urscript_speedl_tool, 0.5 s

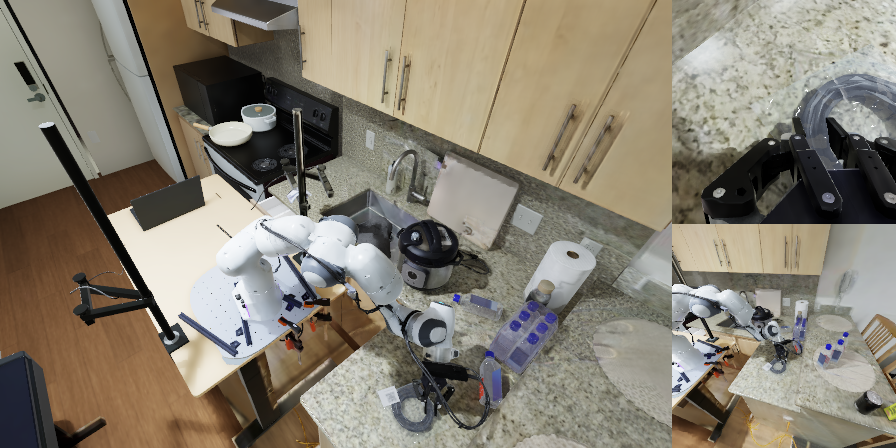R 304 1174 428, -10 73 -67, -99 -1 14, 26. Camera 1353, 0 66 75, 100 0 0

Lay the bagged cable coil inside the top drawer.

speedl(in_tool([0.073, 0.002, -0.078, 0.00, 0.00, 0.00]), a=5)
rq_move(255)
